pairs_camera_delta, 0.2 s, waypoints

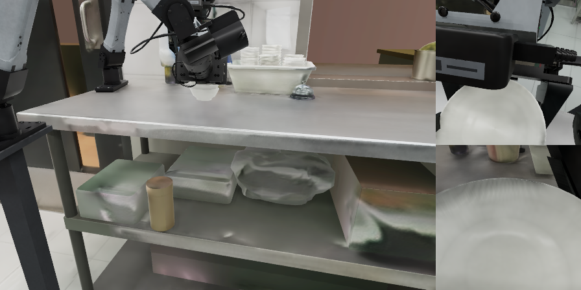R -36 -173 711, 4 0 100, 100 3 -4, 71. L -48 -226 690, 9 84 -53, -99 3 -12, 98. Camera 557, 0 -93 -37

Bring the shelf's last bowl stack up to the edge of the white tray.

R: position x=-6 y=-5 z=-4 rotation rx=+1.0 ry=-0.8 rz=+0.5 grip=-40 | L: position x=+7 y=-5 z=-1 rotation rx=-0.5 ry=-0.6 rz=-1.6
